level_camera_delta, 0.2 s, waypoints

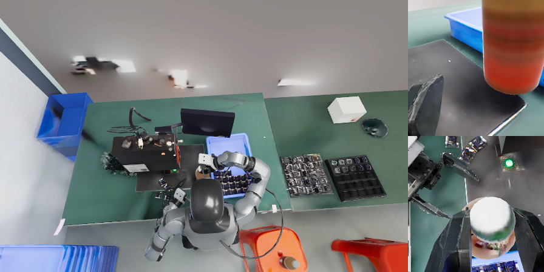R -22 984 342, -68 73 0, 4 5 100, 31. L -80 1115 297, 58 11 81, 82 -1 -58, 79. Camera 1204, -1 88 47, 100 1 0

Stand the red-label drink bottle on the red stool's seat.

R543454471505505508469 L491500498500502500501
